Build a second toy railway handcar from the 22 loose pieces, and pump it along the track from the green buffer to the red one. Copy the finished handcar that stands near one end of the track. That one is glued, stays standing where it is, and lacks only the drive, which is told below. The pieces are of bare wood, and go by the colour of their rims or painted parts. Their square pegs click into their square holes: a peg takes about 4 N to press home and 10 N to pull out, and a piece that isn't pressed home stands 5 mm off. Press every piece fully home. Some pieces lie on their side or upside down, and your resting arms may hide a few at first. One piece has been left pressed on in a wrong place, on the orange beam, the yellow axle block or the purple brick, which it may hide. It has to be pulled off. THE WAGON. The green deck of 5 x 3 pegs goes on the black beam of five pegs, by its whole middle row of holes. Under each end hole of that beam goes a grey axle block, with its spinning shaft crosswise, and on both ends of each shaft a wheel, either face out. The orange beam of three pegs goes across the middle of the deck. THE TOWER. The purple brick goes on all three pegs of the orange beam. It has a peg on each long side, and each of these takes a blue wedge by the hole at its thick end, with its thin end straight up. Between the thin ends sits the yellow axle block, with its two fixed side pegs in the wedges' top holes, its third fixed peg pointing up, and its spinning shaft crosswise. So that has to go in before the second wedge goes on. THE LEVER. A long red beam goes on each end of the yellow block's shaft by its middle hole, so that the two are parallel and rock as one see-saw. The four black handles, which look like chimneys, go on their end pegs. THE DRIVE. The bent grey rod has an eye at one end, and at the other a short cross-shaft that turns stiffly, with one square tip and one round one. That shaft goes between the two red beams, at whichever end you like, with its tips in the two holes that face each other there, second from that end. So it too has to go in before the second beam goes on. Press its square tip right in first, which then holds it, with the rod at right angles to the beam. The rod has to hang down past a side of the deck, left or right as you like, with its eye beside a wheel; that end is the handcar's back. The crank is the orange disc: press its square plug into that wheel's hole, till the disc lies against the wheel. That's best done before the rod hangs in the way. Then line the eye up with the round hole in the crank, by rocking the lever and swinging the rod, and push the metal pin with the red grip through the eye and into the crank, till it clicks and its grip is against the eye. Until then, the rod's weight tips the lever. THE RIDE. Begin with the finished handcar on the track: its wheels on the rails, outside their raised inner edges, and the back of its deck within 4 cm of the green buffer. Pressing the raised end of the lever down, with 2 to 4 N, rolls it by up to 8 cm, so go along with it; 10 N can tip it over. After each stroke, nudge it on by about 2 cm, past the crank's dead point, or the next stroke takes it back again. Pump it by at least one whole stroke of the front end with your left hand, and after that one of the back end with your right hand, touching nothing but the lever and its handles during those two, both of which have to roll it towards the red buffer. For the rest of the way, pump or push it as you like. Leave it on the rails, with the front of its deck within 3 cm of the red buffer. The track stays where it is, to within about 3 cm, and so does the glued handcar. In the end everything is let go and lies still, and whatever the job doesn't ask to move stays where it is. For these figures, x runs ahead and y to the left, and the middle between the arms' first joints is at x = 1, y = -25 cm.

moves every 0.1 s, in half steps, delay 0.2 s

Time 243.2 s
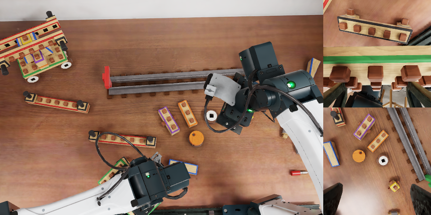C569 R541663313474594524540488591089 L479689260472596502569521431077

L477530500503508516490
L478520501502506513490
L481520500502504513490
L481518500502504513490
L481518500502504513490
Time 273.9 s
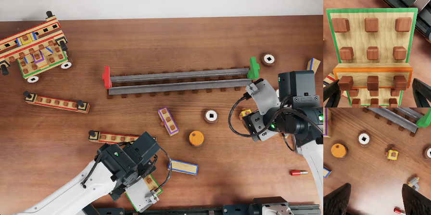C569 R562670308490593535587492548068 L477702270500600498421498439094

R390538555474502502500 L509430512506498496500
R371550548474506495500 L509448512506498494500
R368560539475510491500 L509470512507500492500
R369570522479512488500 L504486506504500495500
R372576515484514486500 L505488504
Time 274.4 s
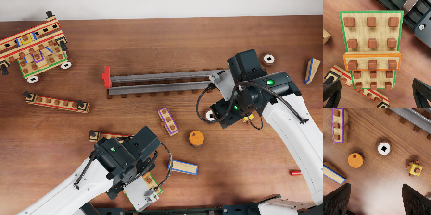C569 R538681316488598513584503555068 L478693271499600498421498438094

R382580499487512483500 L505488504
R389584491489512483500 L505488504504500495500
R419580491495512485500 L506492502
R441578492498510489500 L504494501
R473564499501510490500
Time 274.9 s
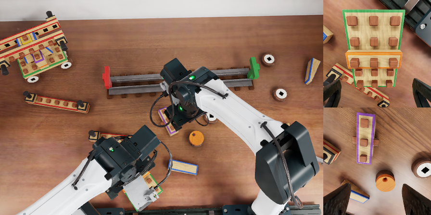C569 R513700314498600500584502554068 L478692271501600499421500438094

R490556503503508492500
R504538499503506492500
R513528492499504491500
R514520490497502490500
R512518491499500491500
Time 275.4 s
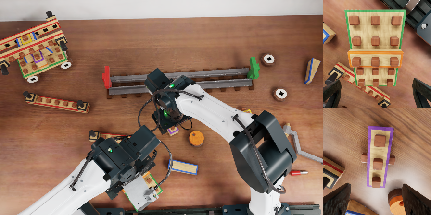C569 R508707315499600501586500551068 L478691271501600500421500438094

R512518491499500491500
R512516491499500491500
R509514493498500493500
R506510494
R503504497
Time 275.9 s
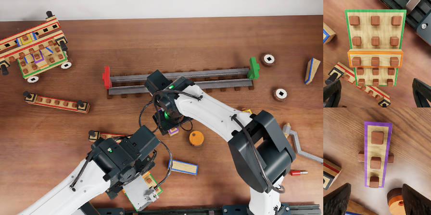C569 R509709315501600501586498551068 L478691271501600500421501438094

hold
hold
hold
R497516497499504502500
R495530496499508502500
R498528495497508501500
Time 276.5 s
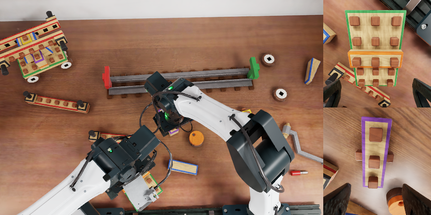C569 R509710314502600501586497550068 L478691271501600499421501438094

R500528494498506499500
R497522497
R497522497
R499518497
R500516500
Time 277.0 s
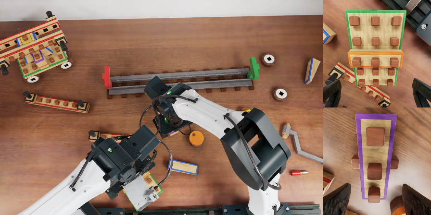C569 R509716314502600501588497547068 L478691271501600499421501438094

R499516502
R500514500
R500514500
R500514500
R499510502
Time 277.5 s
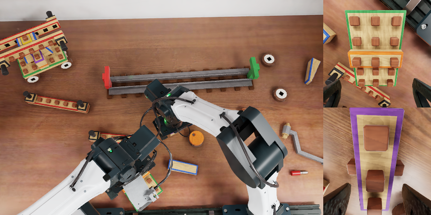C569 R509719313503600501588497547068 L478691271501600499421501438094

R500506500
hold
hold
hold
R499500502499500502460
R500500500499500502460
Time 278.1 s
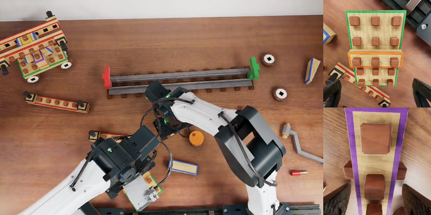C569 R509720313503600501588497547068 L478691271501600499421501438094

R500500500499500502460
R500500500499500502469
R500500500499500502470
R500500500499500502470
hold
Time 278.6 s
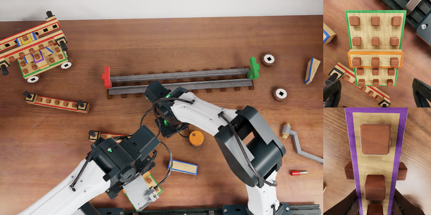C569 R509720314503600501588497547031 L478691271501600499421501438094

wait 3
L494498511505484498500
L490496524509466493500
L475490542513438486500
L466490556517416481500
L453490556519402477500
L446494551517396474500
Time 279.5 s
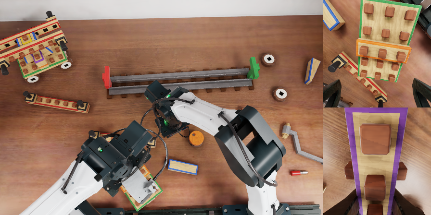C569 R509720314503600501588497547031 L476688278509599510440513421094

R502472501 L436496545516392474500
R502444501 L432496544514392471500
R489402494497482503490 L425494539516392467500
R473360493497464508490 L422494536516392465500
R439352492498434523490 L418492529519394462500
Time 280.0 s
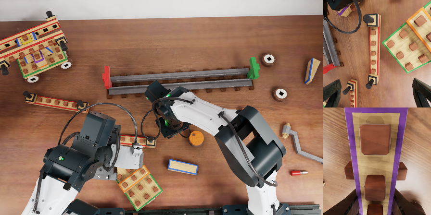C569 R512718310508599494588495548031 L465682291514592537508537407094

R415362481497410533490 L416490524520394460500
R416388460492392535490 L410488515523396457500
R421406447488384536490 L409484513526398456500
R427418443484382539490 L406484503531400454500
R428426439484382541490 L406484497534402452500
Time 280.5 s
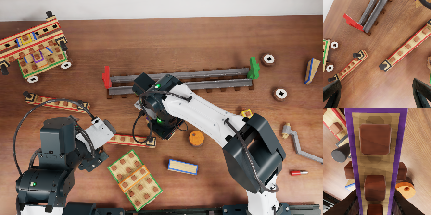C569 R503699303505599487554509584031 L448673299501576565573544447094

R432438434481382542490 L403480487538404452500
R436448429479382543490 L403480481542406451500
R440462428479386543490 L410480473546414454500
R442468429478392545490 L416480467547420455500
R451492439481408542490 L430486465542432459500
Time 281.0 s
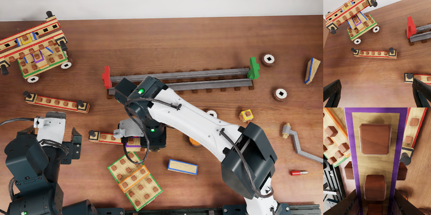C569 R493690290499596473483526595031 L427662298473555579595526515094

R458512451484424539490 L439492468538442464500
R471526469488450528490 L462508481524464474500
R487538476490470516490 L482520492510480482500
R495526483491484507490 L492526497502490488500
R496508486492492506490 L494526498498494493500
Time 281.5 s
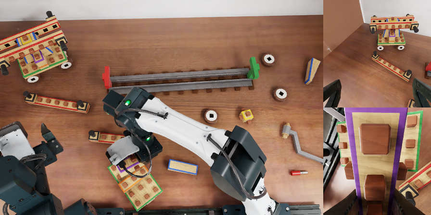C569 R487694283496594465441526577031 L417656293454541579587502550094

R494496487494494506490 L494524498498496495500
R493492489494496506490 L494524498497496497500
R493492489494498506490 L494518498
R493492489494498504490 L496510499
R494492492496498505490 L496504499
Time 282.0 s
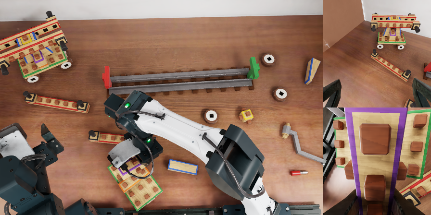C569 R487696282496593464439527575031 L417659293454543578586499551094

R496494494
R497494497
R499496497
R501496498
hold
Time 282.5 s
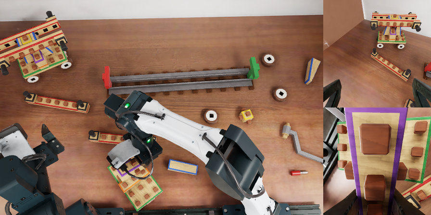C569 R486696281495592461438527574031 L417659293454543578586499551094

hold
R500496500
R499496502
R499496502
R499496502
R499496502
R499496502
R499496502
R499496502
R499496502
R499496502
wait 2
R501502498
R501506496501500503490
R503506492
R503504486
R501502485
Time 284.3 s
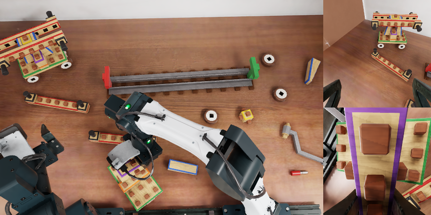C569 R486697281494592462438526574031 L416659293454543578586499552094

R500502483
R501502485
R501502485
R501500490
R501500492
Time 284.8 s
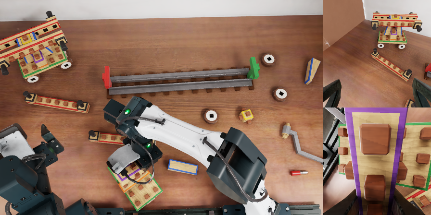C569 R486697279494592462437526573031 L416659293454543578586499552094

R502500494
R501500496
R501500496
R499498496
hold
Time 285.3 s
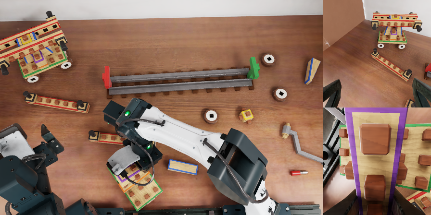C569 R486697278494592462437526573031 L416659293454543578586499552094

hold
hold
hold
hold
R501502496
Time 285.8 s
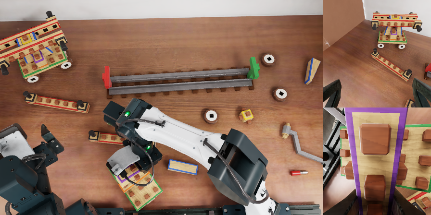C569 R486697278494592462437526574031 L416659293454543578586499552094

R500502494
R499502491
R497500490
R499500491
R498502493
R500502489
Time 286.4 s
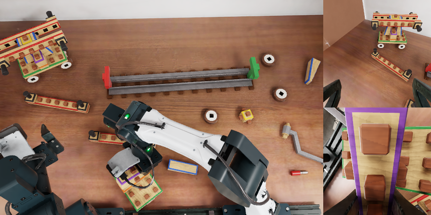C569 R486697276494592462437526574031 L416659293454543578586499552094

R500504487
R500502489
R500502494
R499502496
R499502496
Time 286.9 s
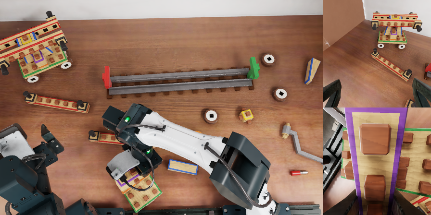C569 R486697275494592463437526574031 L416659293454543578586499552094

R499502496
R499502496
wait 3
R500498500
R500494500
R498490499
R497488501
R499486508
R499486516
R496486524503502503490
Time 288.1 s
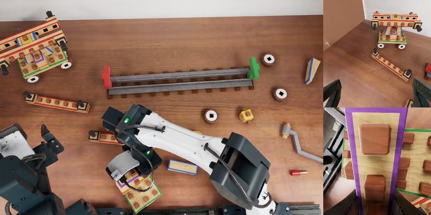C569 R486697274495592462438527573031 L416659293454543578586499552094

R493486532
R494488534
R494490540505502504490
R495494539
R494496534
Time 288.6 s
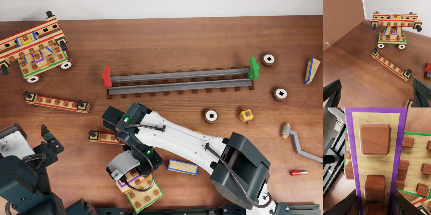C569 R487696275495592462438527574031 L416659293454543578586499552094

R496500528
R497502527
R497502527
R497502527
R498504523
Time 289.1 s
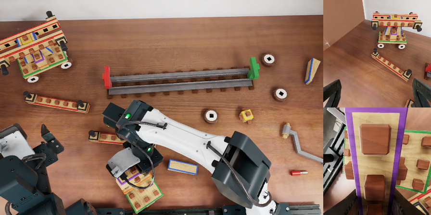C569 R486695276493592462438526574031 L416659293454543578586499552094

R499510515
R502512507
R503508503
hold
hold
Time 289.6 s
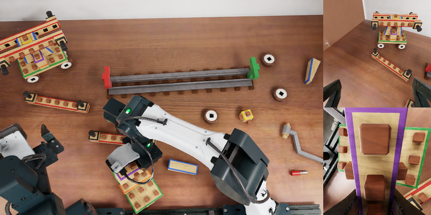C569 R486695279493593463438525574031 L416659293454543578586499552094

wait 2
R503502499498504499490
R508506496497508501490
R510506495497510501490
R514508490496510499490
R513502488496510499490
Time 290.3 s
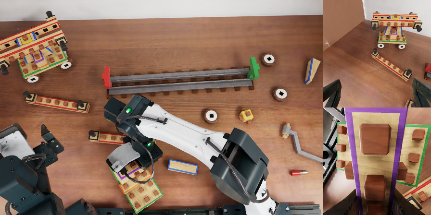C569 R487696280493593463439525575031 L416659293454543578586499552094

R511496487497510501490
R508494484497508503490
R507490481499506504490
R501484479498506506490
R500484477498504506490
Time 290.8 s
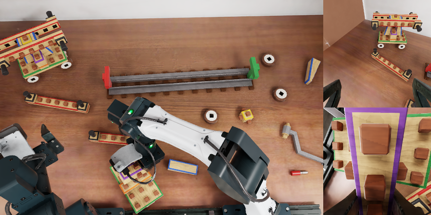C569 R488699279494593463442527577031 L416659293454543578586499552094

R501484473498504506490
R499486472498504506490
R501486473
R501486473
R499486472
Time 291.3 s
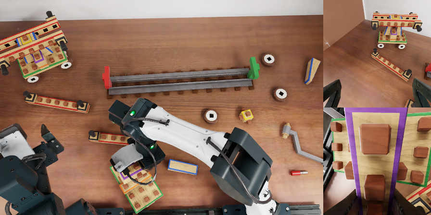C569 R488699279493593464444526578031 L416659293454543578586499552094

R498486474
R498486474
R499488478
R498490487
R499492497
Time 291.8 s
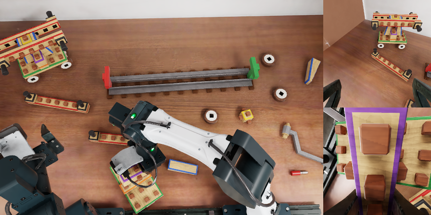C569 R488698276492592462443527578031 L416659293454543578586499552094

R499496502
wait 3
R501500498
R499500496
R500502494
R499502491
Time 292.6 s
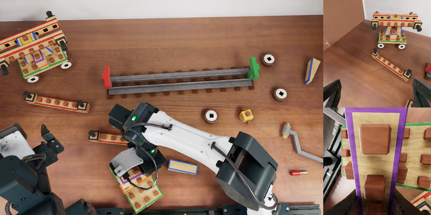C569 R488697276491592462444526578031 L416659293454543578586499552094

R499502491
R499500491
R499500491
R500500489
R500502489
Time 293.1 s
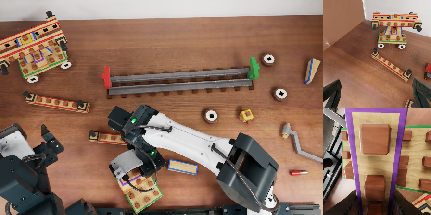C569 R488698275490592463444526578031 L416659293454543578586499552094

R501502492
R501502492
R502502494
R502502494
R502502494
R501502496
hold
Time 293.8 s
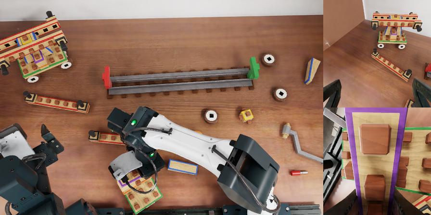C569 R488698274490592463444526578031 L416659293454543578586499552094

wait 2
R501502498510502495490
R499504497522504491490
R501504498531504490490
R503506503533504490490
R508510507532504488490
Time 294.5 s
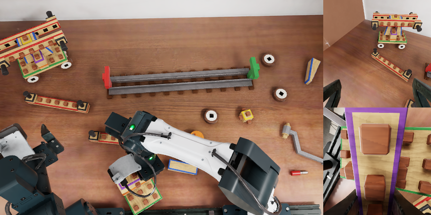C569 R487697272492595470444521580031 L416659293454543578586499552094

R509512510531504485490
R509512510529504485490
R507510509526502486490
R506510508523502489490
R504510508520502490490
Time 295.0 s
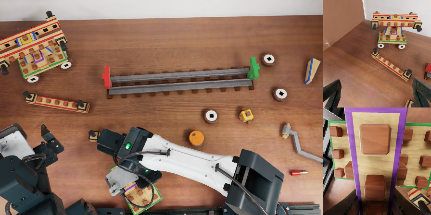C569 R487698272498599488445509583031 L416659293454543578586499552094

R504510508520502492490
R506510508519500494490
R506510508516500497490
R506506506515500499490
R517522506515500493490
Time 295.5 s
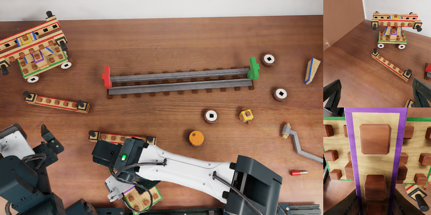C569 R488699272502600499446502584031 L416659293454543578586499552094

R527538507513500486490
R533544509510500482490
R539552509509500475490
R545560511506498470490
R547564512503498467490
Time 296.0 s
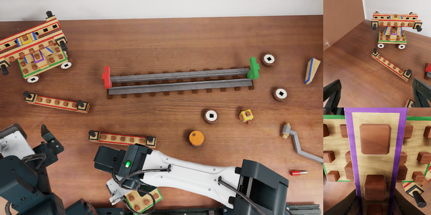C569 R488699272499600504446496584031 L416659293454543578586499552094

R549568513504500465490
R549570513504500465490
R549568511505498468490
R550568509506498470490
R551568511505498468490
R550562513501500466490
R548560515499498466490
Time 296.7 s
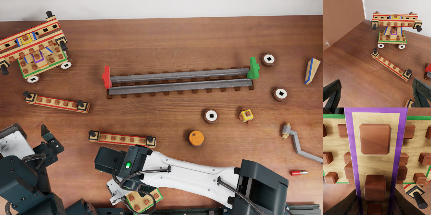C569 R488700272499600505446496584031 L416659293454543578586499552094

R545558516500498464490
R544558513502498465490
R545558511505498468490
R547560512504498470490
R549560513504498470490
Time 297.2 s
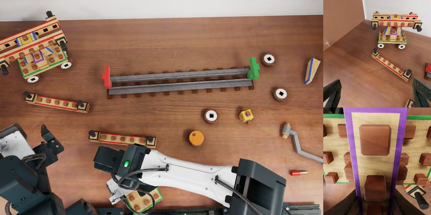C569 R488700272501600503446498584031 L416659293454543578586499552094

R549560513504498470490
R549562513504498470490
R549560513504498470490
R549560513504498470490
R549560513504498470490
R549560513504498470490
R549560513504498470490
R549560513504498470490
R553566512506498466490
R557570513506496464490
R559572514506496464490
R559570514506498464490
R557568513506498464490
R557570513506496464490
R556568515506496464490
R557568513506496464490
R557568513506496464490
R557568513506496464490
R557568513506496464490
R556568515506498464490
R556568515506496464490
R534546512504498476490
R512522508501498490490
R504512506502498494490
R494500504499498502490
R495500507
R498502506
R500502506
R500502506
R500502506
R500502506
R500502506
R498502506
R498502506
R499502504
R499502504
hold
